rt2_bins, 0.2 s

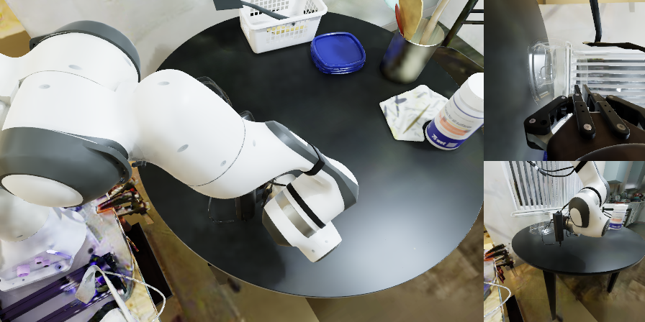R 501 -50 133, 0 100 -6, 1 6 100, 11. Camera 279 -439 780, 25 43 -86, 86 -51 -1

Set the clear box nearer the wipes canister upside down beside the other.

0 127 122 128 124 128 128 179
